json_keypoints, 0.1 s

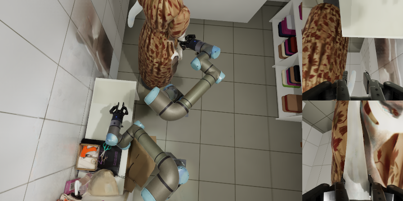R 93 -732 392, 67 -57 -47, 60 79 -10, 37. L 497 -204 297, 3 -86 -51, 100 4 0, 31. Camera 250 -13 1454, 2 -20 -98, -100 -10 0
{"right": {"points": [12.7, -663.3, 448.9, 76.1, -754.3, 394.9, 110.4, -708.9, 388.9]}, "left": {"points": [493.5, -100.6, 358.9, 522.9, -202.7, 297.5, 471.5, -204.6, 297.4]}}

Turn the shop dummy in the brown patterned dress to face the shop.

{"right": {"points": [12.8, -663.2, 448.9, 87.3, -739.6, 392.9, 99.3, -723.7, 390.9]}, "left": {"points": [506.0, -173.3, 313.9, 508.9, -283.1, 261.8, 470.5, -277.2, 261.8]}}
